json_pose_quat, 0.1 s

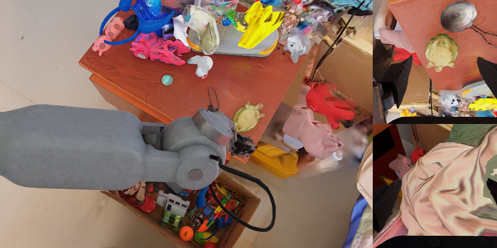R 542 -575 719, 71 38 -59, 48 -87 2, 92. L 576 -73 569, 47 -19 -86, 37 93 0, 73. Camera 366 -47 1254, 24 11 -96, 40 -92 0
{"right": {"position": [0.542, -0.575, 0.719], "rotation": [0.105, -0.862, -0.227, -0.441], "gripper": 0.092}, "left": {"position": [0.576, -0.073, 0.569], "rotation": [0.258, 0.182, 0.948, -0.050], "gripper": 0.073}}

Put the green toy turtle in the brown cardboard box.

{"left": {"position": [0.585, -0.074, 0.561], "rotation": [0.258, 0.181, 0.948, -0.050], "gripper": 0.074}}
